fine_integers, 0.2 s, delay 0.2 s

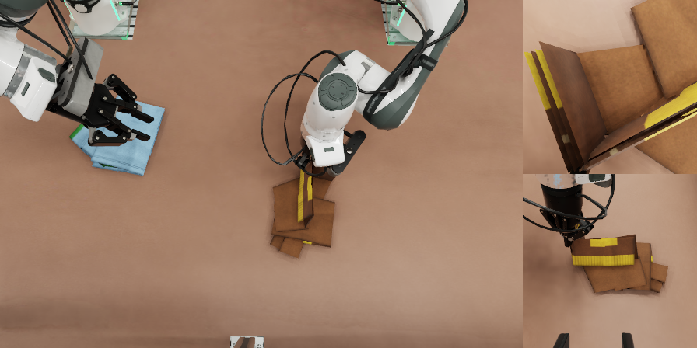R 565 -198 385, 7 69 -72, 100 -7 3, 37. L 507 148 96, -2 -1 -100, 82 -57 0, 0. Camera 873 28 1040, -32 -1 -95, -2 100 0
56480,-19841,38516,-18381,-17429,-7758,3663,50682,14764,9553,27793,14530,-326,10

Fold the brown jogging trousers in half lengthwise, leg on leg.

56276,-19908,38410,-18392,-17409,-7713,3600,53556,18817,9460,28054,14063,97,4
